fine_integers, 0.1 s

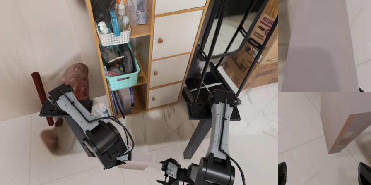R -170 -111 195, 23 84 -50, 97 -20 10, 86. L -116 77 224, 8 -59 -81, -99 1 -11, 40. Camera -440 -9 1206, 61 1 -80, 2 -100 0
-17007,-11072,19542,-17573,-15172,-11147,8574,-11558,7720,22383,18556,-19349,7149,4014

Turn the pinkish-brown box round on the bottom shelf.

-16993,-11101,19530,-17579,-15193,-11142,8546,-12657,7894,23018,17010,-20420,6821,0
